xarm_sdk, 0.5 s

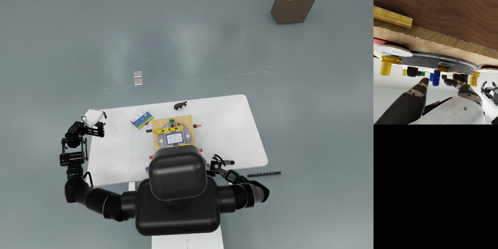R 325 3 114, 94 30 -18, -34 91 -24, 25, tips -3 143 198, -3 171 212, -20 118 166, -41 123 160, -62 131 156. L 506 412 174, 27 -25 -93, 93 -19 33, 27, tips 13 119 201, 14 166 216, 27 115 170, 49 119 164, 70 124 158. Camera -108 -35 1151, 49 -3 -87, -8 -100 -1
right.set_servo_cartesian([325.4, 2.8, 114.2, -126.9, 72.4, -107.6])
right.set_gripper_position(231)
right.move_thumb(-3.3, 143.1, 197.6)
right.move_index(-2.8, 171.0, 211.6)
right.move_middle(-19.5, 118.0, 166.2)
right.move_ring(-41.2, 123.4, 160.2)
right.move_little(-62.4, 131.0, 156.1)
left.set_servo_cartesian([506.4, 411.8, 173.8, 160.6, 10.4, 74.6])
left.set_gripper_position(238)
left.move_thumb(13.3, 119.4, 201.1)
left.move_index(14.3, 166.4, 215.6)
left.move_middle(26.8, 115.4, 169.8)
left.move_ring(48.8, 119.4, 163.8)
left.move_little(70.2, 124.5, 157.8)

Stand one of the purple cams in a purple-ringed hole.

right.set_servo_cartesian([325.6, -2.3, 150.1, -110.8, 71.2, -93.0])
right.set_gripper_position(282)
right.move_thumb(-3.3, 143.7, 197.2)
right.move_middle(-19.5, 118.0, 166.1)
left.set_servo_cartesian([456.7, 369.3, 149.7, 164.8, 17.2, 73.1])
left.set_gripper_position(311)
left.move_thumb(13.3, 118.7, 201.4)
left.move_index(14.2, 167.5, 215.7)
left.move_ring(48.7, 119.4, 163.7)
